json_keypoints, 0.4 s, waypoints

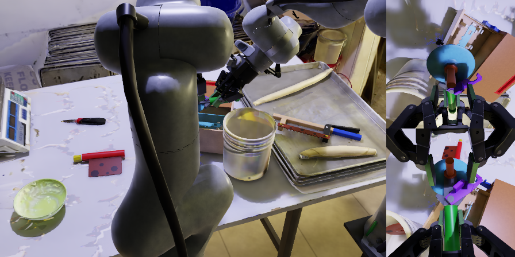R 528 36 191, -1 74 -67, 100 5 4, 25. L 527 96 234, 5 -15 -99, 100 6 4, 54. Camera -482 407 966, 74 -22 -64, -29 -96 -1
{"right": {"points": [529.3, -52.5, 271.6, 505.6, 34.9, 189.7, 550.5, 37.2, 191.5]}, "left": {"points": [520.6, 113.9, 352.3, 563.6, 98.2, 235.4, 489.9, 94.1, 232.2]}}

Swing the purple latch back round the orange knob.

{"right": {"points": [529.1, -52.4, 271.6, 517.7, 35.6, 190.2, 538.0, 36.6, 191.0]}, "left": {"points": [531.0, 99.8, 342.2, 572.7, 90.6, 224.1, 498.7, 87.9, 221.4]}}
